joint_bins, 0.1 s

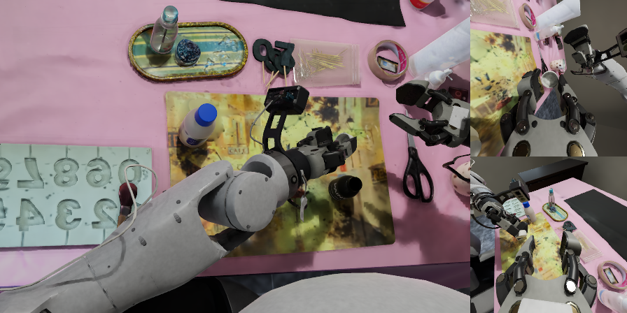R joints 20 -7 -51 -94 -36 -40 -35, 385 -275 210, 42 87 -25, 89 -45 -10, 51. L joints 67 -77 -31 -99 7 15 -14, 328 -185 168, 38 -87 -30, -23 -40 89, 32. Camera 157 210 849, 21 -29 -93, -8 -96 28

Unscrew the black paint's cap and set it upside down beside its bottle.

134 143 132 111 143 144 161 109 123 128 134 126 142 138 119 44
